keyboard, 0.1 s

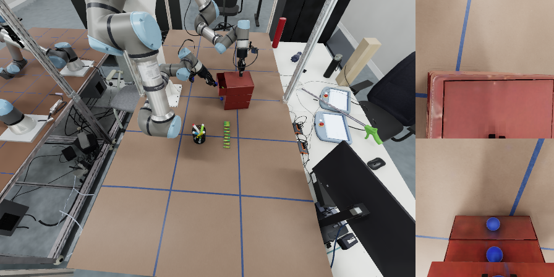R 46 824 1069, 64 77 6, -9 0 100, 28. L 236 777 1108, 3 90 -43, 9 -43 -90, 8. Camera 1009, 0 82 58, 100 0 0

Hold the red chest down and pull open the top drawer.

R> a4 s1 x28 L> x1
